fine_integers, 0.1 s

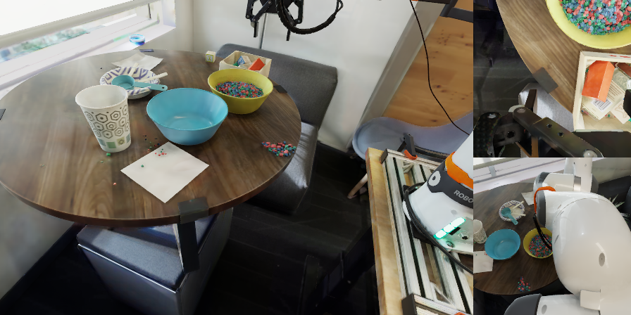R 513 -223 153, -9 7 -99, 100 3 -9, 89. Camera 372 517 365, 19 -72 -67, -93 -34 10
51329,-22285,15295,-21131,-21608,178,8940

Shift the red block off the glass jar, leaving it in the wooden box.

53553,-24404,15186,-23937,-17728,706,8940
